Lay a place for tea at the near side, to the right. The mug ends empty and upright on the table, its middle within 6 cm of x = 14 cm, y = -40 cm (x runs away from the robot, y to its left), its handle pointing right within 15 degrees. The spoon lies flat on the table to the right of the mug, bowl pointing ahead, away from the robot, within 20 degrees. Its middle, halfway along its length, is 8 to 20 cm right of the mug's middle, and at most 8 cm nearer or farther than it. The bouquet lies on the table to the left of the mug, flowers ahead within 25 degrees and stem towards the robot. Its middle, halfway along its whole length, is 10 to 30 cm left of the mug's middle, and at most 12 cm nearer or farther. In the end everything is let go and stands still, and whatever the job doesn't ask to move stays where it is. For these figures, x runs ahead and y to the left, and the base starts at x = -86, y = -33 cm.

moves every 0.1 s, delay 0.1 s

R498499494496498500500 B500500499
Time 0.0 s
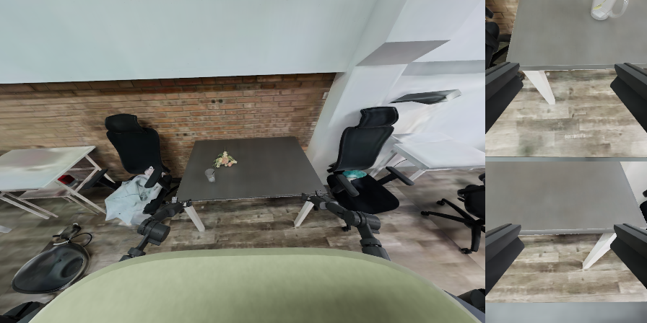C543 R602694375499566575600500502079e608640240 L398698368501567574600498501079e393641233 E500543

R496497489492496500500
R494496483488493499500
R493496478485491499500
R491494472481489499500
R490493468478488498500
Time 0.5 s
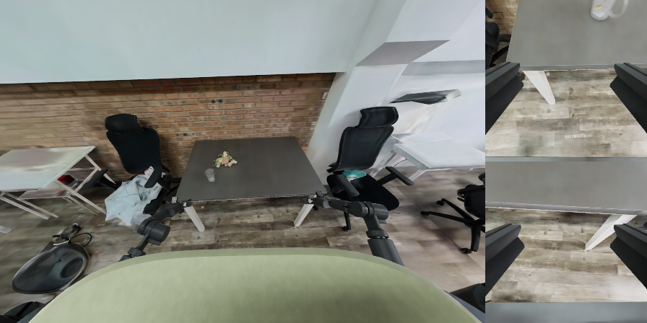C543 R599694363491583555599501516079e614638249 L398698368501567574600498501079e393641233 E500543

R490492466477487498500
R489492466477487499500
R489492468478488499500
R490493471481489499500
R487492463486492499500
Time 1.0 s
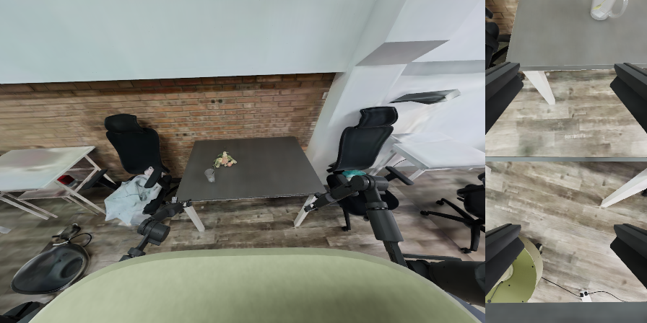C543 R594691344486598513593508536079e619632266 L398698368501567574600498501079e393641233 E500543

R483490453490494500500
R482491450492494500500
R483493451492495500500
R486494459493496500500
R488495467494496500500e503501494
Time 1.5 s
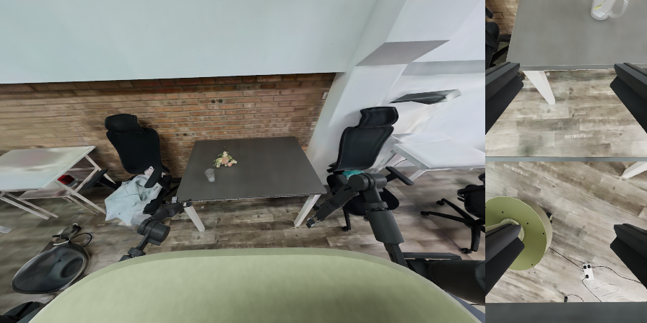C543 R588686320487599496590513542079e619632266 L398698368501567574600498501079e393641233 E500543

R493497483497498500500e504500497
R498499496
R499499501
R498499502
R498499502
R499500501
R499500501
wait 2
B505501504
B510502508
B515503512
